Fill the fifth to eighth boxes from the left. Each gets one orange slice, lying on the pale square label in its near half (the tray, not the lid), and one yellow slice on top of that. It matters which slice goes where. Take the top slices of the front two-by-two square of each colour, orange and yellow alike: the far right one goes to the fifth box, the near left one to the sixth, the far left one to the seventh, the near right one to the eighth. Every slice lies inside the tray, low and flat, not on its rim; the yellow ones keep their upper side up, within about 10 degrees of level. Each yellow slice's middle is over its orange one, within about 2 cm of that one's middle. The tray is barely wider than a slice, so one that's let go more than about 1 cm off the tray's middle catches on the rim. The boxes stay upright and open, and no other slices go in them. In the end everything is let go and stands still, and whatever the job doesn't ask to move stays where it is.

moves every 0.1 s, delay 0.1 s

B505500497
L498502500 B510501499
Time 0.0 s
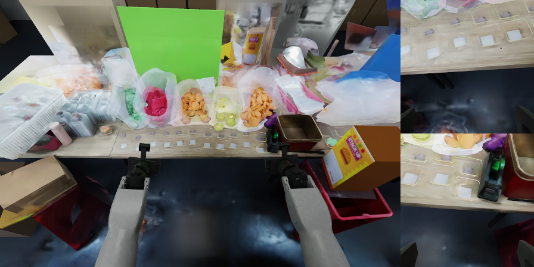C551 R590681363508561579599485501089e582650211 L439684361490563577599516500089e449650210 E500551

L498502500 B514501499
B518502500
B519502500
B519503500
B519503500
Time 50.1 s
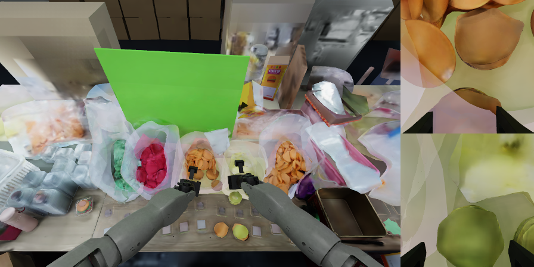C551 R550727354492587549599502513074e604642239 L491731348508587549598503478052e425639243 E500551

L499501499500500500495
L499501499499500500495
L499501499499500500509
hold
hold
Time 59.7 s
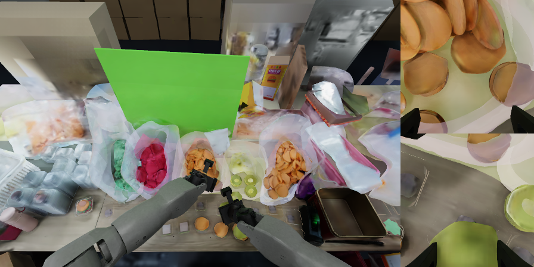C551 R530717313478586545592503540052e619640218 L510718353519587546590503457082e429638251 E500551

R484508457500496499500 L526513532
R487512467 L517522518
R494515484 L508523505
R499517495 L500523499
R503510501 L501510500
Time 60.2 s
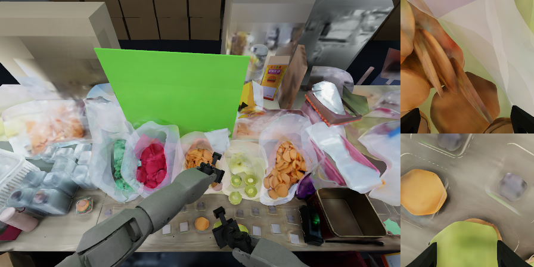C551 R523722295476587543589503545052e619640210 L519726364520587546590503456082e444637262 E500551

R502502503 L501503501
L504499501
L504498500
L504498501
L503499501
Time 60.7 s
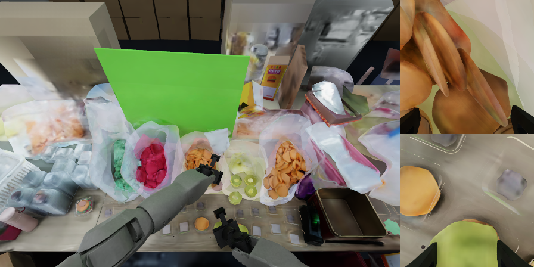C551 R524724296476587544589502545052e618640210 L518728364519587546590503457082e445637262 E500551

L502499501
L503498501
L503498501
L503499500
L502500500
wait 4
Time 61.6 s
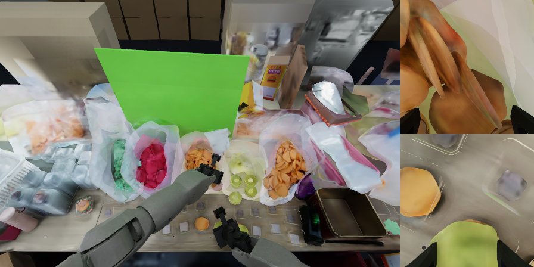C551 R524724296476587544589502545052e618640211 L518728364519587546590503457082e445637262 E500551

R501505500 L502502502
R502509500 L504505502500502500500
R503512500 L506506503
R503512500 L503505503
R501509499 L502504503
R499507499 L501503502
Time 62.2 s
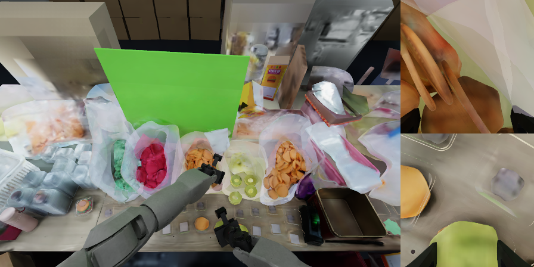C551 R526727297476587544590502544052e618640211 L520729365520587545589503455082e447636263 E500551

R498504499 L500502501
R499502499
hold
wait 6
L500502500
L500504500
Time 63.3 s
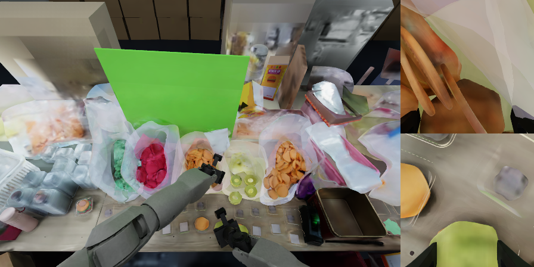C551 R525728297476586544590502544052e618640211 L521730365520587545589503455082e448636264 E500551

L500504499
L501502500
hold
hold
hold
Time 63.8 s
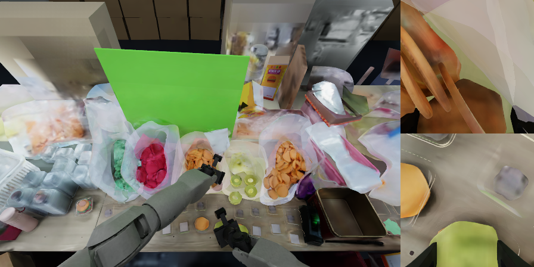C551 R525728297476586544590502544052e618640211 L521731365520587545589503455082e449636264 E500551

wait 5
R500500501500500500514 L500501499500500500495
R500500500500500500508 L500500500500500500495
L500500500500500500495
L500500500500500500495
L500501500500500500495
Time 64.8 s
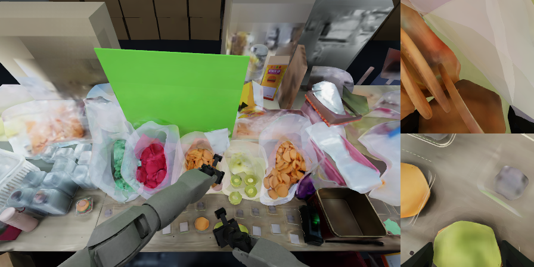C551 R525729297476587544590502544060e618640211 L521731365520587545589503455076e449636264 E500551

L500500500500500500495
L500500500500500500495
L500500500500500500495
L499500500500500500495
L500500500500500500495
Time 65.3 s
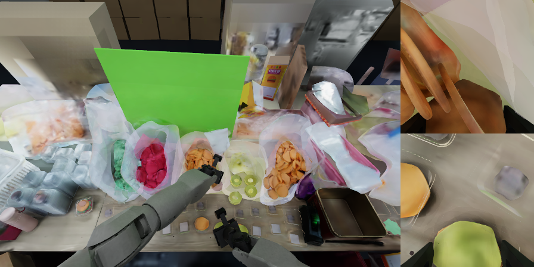C551 R525729297476587544590502544060e618640211 L521731365520587545589503455067e449636264 E500551

L500500500500500500495
L500500499500500500495
L500500500500500500495
L499500500500500500495
L499500500500500500495
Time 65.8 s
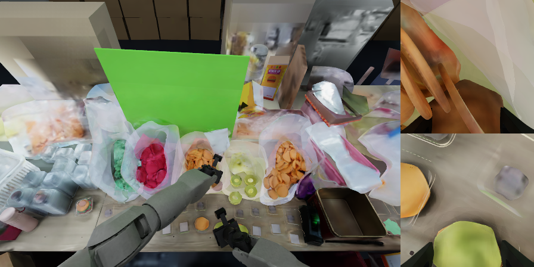C551 R525729297476587544590502544060e618640211 L521731365520587545589503455057e449636264 E500551

L500500500500500500495
L499500500500500500495
L499500500500500500495
L499500500500500500495
L499500500500500500495
